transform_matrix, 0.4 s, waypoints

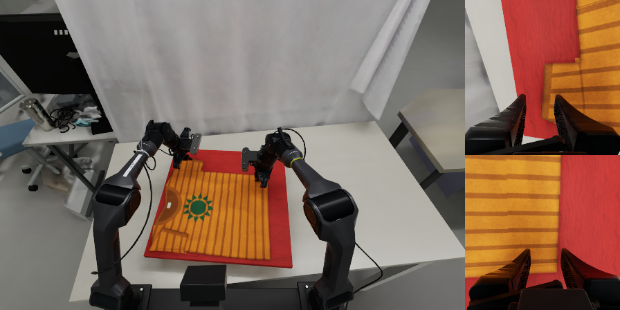R 398 -132 149, 14 20 -97, 99 -9 12, 39. L 500 134 156, 31 -27 -91, -90 24 -37, 35. Camera -100 -50 889, 63 1 -78, -1 -100 -3
right matrix: 0.062 0.989 0.135 0.398 0.975 -0.089 0.203 -0.132 0.213 0.119 -0.970 0.149; gripper: 0.039
left matrix: -0.320 -0.897 0.306 0.500 -0.932 0.239 -0.274 0.134 0.172 -0.372 -0.912 0.156; gripper: 0.035

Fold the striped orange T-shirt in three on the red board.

right matrix: 0.067 0.986 0.151 0.417 0.967 -0.101 0.232 -0.138 0.244 0.131 -0.961 0.145; gripper: 0.040
left matrix: -0.317 -0.903 0.289 0.504 -0.935 0.246 -0.257 0.137 0.161 -0.352 -0.922 0.157; gripper: 0.036
